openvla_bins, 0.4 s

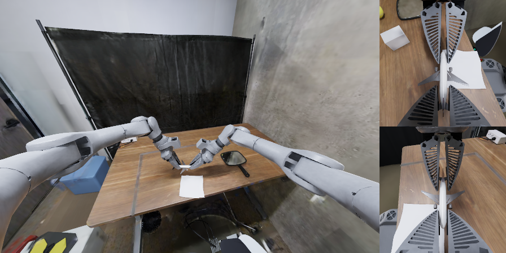R 12 257 758, -65 66 38, 0 -49 87, 17. L -71 254 758, 43 78 45, 0 50 -87, 23. Base. Camera 704, 0 -87 -50

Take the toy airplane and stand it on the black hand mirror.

127 127 128 128 127 129 1 128 128 128 128 128 128 132 128 128 128
